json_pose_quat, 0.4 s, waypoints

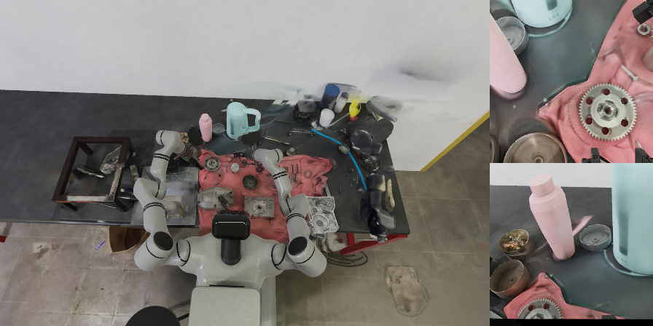R 547 15 82, 48 50 -72, 50 -83 -24, 0. L 481 196 67, 16 -26 -95, -84 -54 0, 46. Camera -149 -36 1264, 47 0 -88, 3 -100 2
{"right": {"position": [0.547, 0.015, 0.082], "rotation": [0.204, -0.905, -0.208, -0.310], "gripper": 0.000}, "left": {"position": [0.481, 0.196, 0.067], "rotation": [0.074, 0.868, -0.473, 0.135], "gripper": 0.046}}

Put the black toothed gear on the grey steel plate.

{"right": {"position": [0.547, 0.086, 0.059], "rotation": [0.205, -0.903, -0.214, -0.311]}, "left": {"position": [0.481, 0.191, 0.062], "rotation": [0.074, 0.863, -0.481, 0.132]}}
